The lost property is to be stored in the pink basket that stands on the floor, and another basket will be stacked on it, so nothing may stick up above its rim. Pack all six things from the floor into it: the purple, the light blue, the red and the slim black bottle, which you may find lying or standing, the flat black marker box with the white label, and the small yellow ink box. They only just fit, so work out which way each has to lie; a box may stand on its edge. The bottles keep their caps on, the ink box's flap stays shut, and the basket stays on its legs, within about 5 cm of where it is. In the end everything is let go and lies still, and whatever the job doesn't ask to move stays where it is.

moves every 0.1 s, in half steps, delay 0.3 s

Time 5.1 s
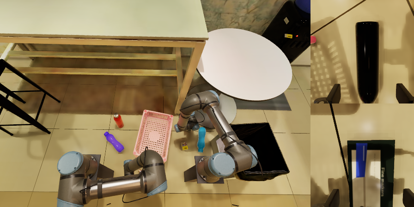C561 R590906409500600499521501598088 L492892280511597521456524414079

R499548503
R500538500
R500528500
R500526500
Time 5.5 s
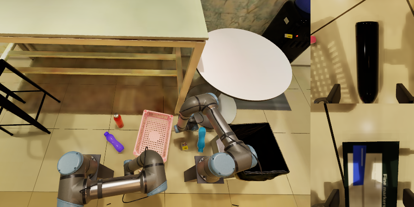C561 R590914409500600499520501598088 L492892280511597521456524414079

R501516502
R501508502
R501500502500500500460
R500500500502500499460
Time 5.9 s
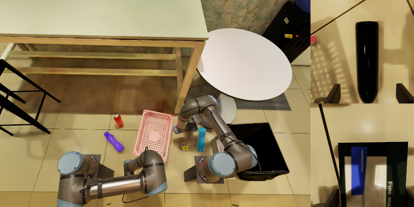C561 R590919409500600499520501598088 L492892280511597521456524414079

R500498500500500500460
R500496500500500500460
R500496500500500500460
R501496502500500500460
